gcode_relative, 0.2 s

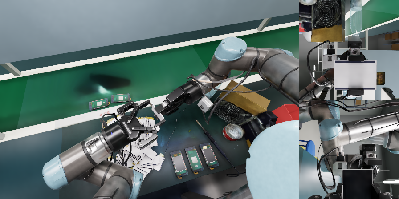R 404 -56 310, -34 94 0, 0 0 100, 44. L 399 -45 338, 33 -94 0, 94 33 0, 78. Camera 224 23 735, 48 -13 -87, -26 -97 0

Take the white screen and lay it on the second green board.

T1 G91 G1 X0.0 Y0.0 Z0.0 A0.0 B0.0 C0.0 S34.2
T2 G91 G1 X-3.5 Y10.0 Z9.5 A0.0 B0.0 C0.0 S77.9
